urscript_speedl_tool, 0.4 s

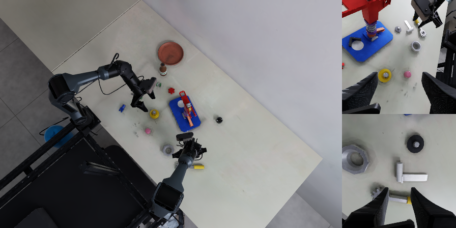R 83 1272 143, -1 100 -3, 98 1 18, 39. L -107 1145 373, 45 76 -46, -38 -31 -87, 78. Camera 1337, 0 96 27, 100 0 0

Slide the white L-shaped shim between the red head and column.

speedl(in_tool([-0.002, 0.001, 0.001, 0.00, 0.00, 0.00]), a=5) # right
rq_move(160) # right
speedl(in_tool([0.000, 0.000, 0.000, 0.00, 0.00, 0.00]), a=5) # left
rq_move(55) # left
